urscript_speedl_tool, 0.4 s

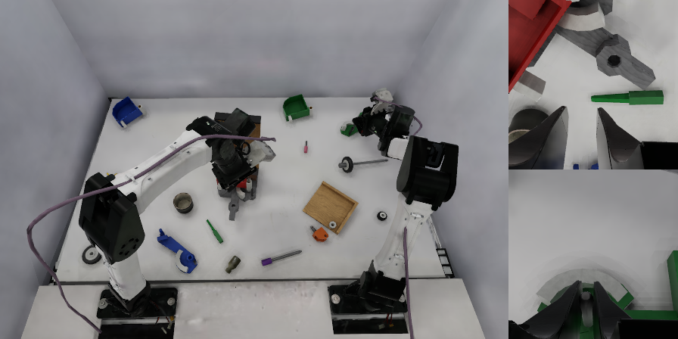R 375 785 701, -39 27 88, 91 2 40, 8. L -61 712 389, 22 97 13, 49 1 -87, 20. Camera 852, 1 85 53, 100 -1 0

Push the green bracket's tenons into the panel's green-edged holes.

speedl(in_tool([0.067, -0.005, -0.021, 0.01, 0.00, 0.01]), a=5) # right
rq_move(255) # right
speedl(in_tool([0.000, 0.000, 0.000, 0.00, 0.00, 0.00]), a=5) # left
rq_move(200) # left
